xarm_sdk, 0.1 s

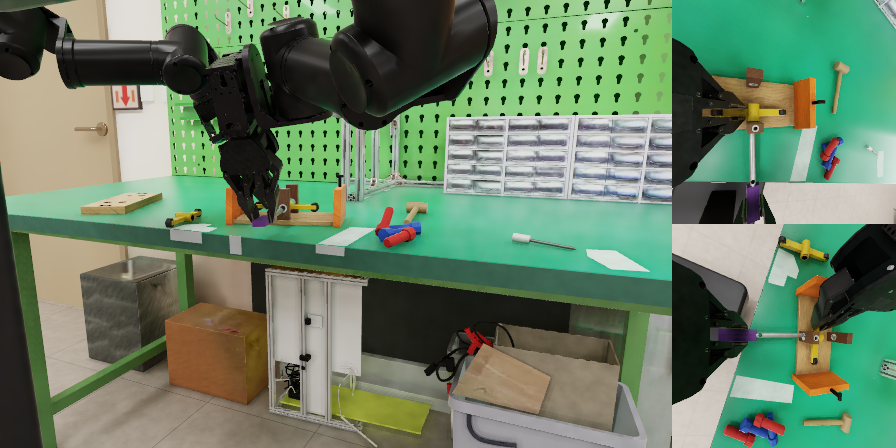R 334 -22 47, 37 7 -92, 32 -95 6, 22. L 481 55 44, 15 -45 -88, -95 -30 -1, 14. Camera -280 -426 172, 90 40 -19, 41 -91 0
right.set_servo_cartesian([334.4, -21.6, 47.3, 176.2, -22.0, 20.0])
right.set_gripper_position(170)
left.set_servo_cartesian([480.6, 55.4, 43.7, -179.4, -28.1, -73.0])
left.set_gripper_position(107)

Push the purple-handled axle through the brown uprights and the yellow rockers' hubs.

right.set_servo_cartesian([342.1, -21.6, 47.6, 175.9, -22.3, 19.9])
right.set_gripper_position(0)
left.set_servo_cartesian([482.3, 56.2, 44.7, -179.1, -28.0, -73.0])
left.set_gripper_position(0)
